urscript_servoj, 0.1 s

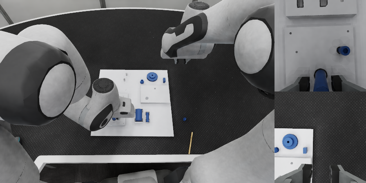R joints -3 8 0 -137 0 145 51, 501 -270 171, 0 0 -100, -15 -99 0, 25. L joints -22 16 -3 -160 14 177 15, 320 76 38, 1 0 -100, -15 -99 0, 29. Camera -11 13 809, 51 -8 -86, -14 -99 0
servoj([-0.0482, 0.1361, 0.0073, -2.3885, -0.0011, 2.5237, 0.8953]) # right
rq_move(173) # right
servoj([-0.3873, 0.2854, -0.0503, -2.7899, 0.2407, 3.0810, 0.2590]) # left
rq_move(160) # left

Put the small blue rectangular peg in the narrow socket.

rq_move(169) # right
servoj([-0.2957, 0.1793, -0.1526, -2.8097, 0.1879, 2.9952, 0.3059]) # left
